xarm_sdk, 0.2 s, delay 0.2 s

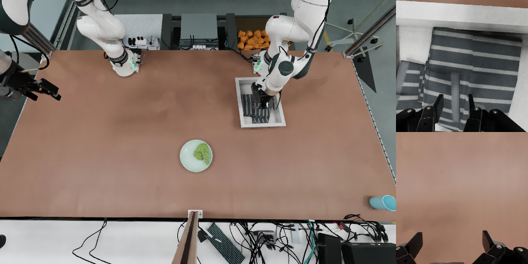R 532 -554 480, 4 1 -100, 0 -100 -1, 88. L 325 424 69, 0 0 -100, -99 -10 0, 40. Camera 859 32 1055, -33 -1 -95, -1 100 -1
right.set_servo_cartesian([532.1, -553.9, 479.9, -179.4, -2.1, 0.2])
right.set_gripper_position(850)
left.set_servo_cartesian([325.2, 423.7, 68.7, 179.8, -0.2, -84.0])
left.set_gripper_position(388)

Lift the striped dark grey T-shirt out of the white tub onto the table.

left.set_servo_cartesian([327.0, 424.2, 50.6, 179.9, 0.3, -83.3])
left.set_gripper_position(385)
